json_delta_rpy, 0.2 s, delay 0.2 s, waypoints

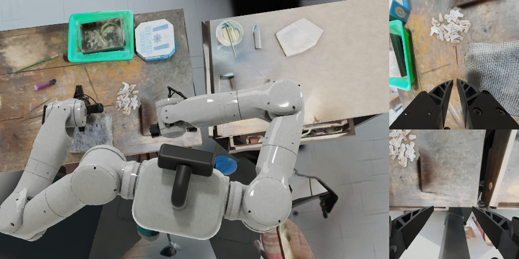R 190 73 107, 0 1 -100, 33 -94 -1, 84. L 227 388 74, 28 5 -96, -93 -23 -29, 17. Camera -33 -38 1691, 15 3 -99, 19 -98 0

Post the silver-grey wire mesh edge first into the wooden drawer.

{"right": {"position": {"x": 22.2, "y": -23.3, "z": 7.1}, "rotation": {"roll": 0.0, "pitch": 0.0, "yaw": -0.4}, "grip": 1.00}, "left": {"position": {"x": -1.4, "y": -0.1, "z": -2.8}, "rotation": {"roll": 0.3, "pitch": 0.4, "yaw": -0.4}, "grip": 0.18}}
